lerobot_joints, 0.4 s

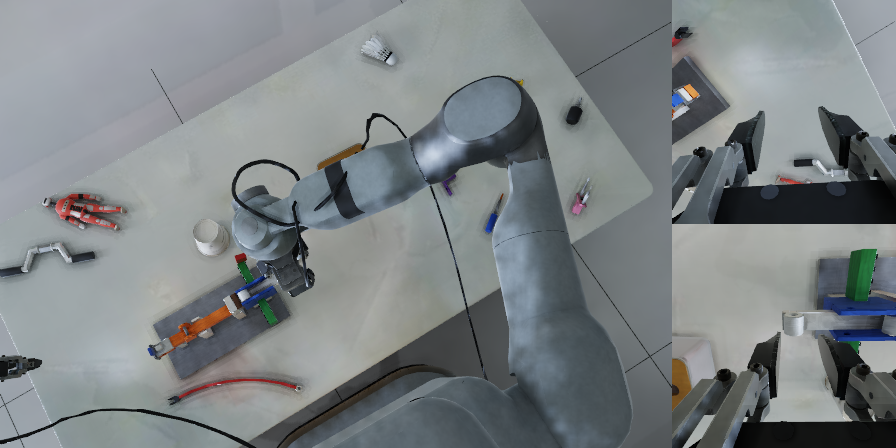R joints 22 68 -83 97 -15 12 -66, 379 -20 169, 1 1 -100, -3 100 1, 33. L joints -50 -40 139 -69 88 -27 -43, 443 476 189, 1 -24 -97, 46 86 -21, 44. Camera 143 0 1365, 21 -12 -97, -48 -88 0
{"right_j1.pos": 21.5, "right_j2.pos": 67.8, "right_j3.pos": -83.2, "right_j4.pos": 96.8, "right_j5.pos": -14.8, "right_j6.pos": 11.8, "right_j7.pos": -66.0, "right_grip.pos": 33, "left_j1.pos": -50.0, "left_j2.pos": -39.7, "left_j3.pos": 139.2, "left_j4.pos": -68.6, "left_j5.pos": 88.4, "left_j6.pos": -26.8, "left_j7.pos": -43.0, "left_grip.pos": 44}

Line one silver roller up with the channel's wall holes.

{"right_j1.pos": 21.7, "right_j2.pos": 67.7, "right_j3.pos": -83.5, "right_j4.pos": 96.9, "right_j5.pos": -14.9, "right_j6.pos": 12.0, "right_j7.pos": -66.0, "right_grip.pos": 34, "left_j1.pos": -50.0, "left_j2.pos": -39.7, "left_j3.pos": 139.2, "left_j4.pos": -68.6, "left_j5.pos": 88.4, "left_j6.pos": -26.8, "left_j7.pos": -43.0, "left_grip.pos": 44}
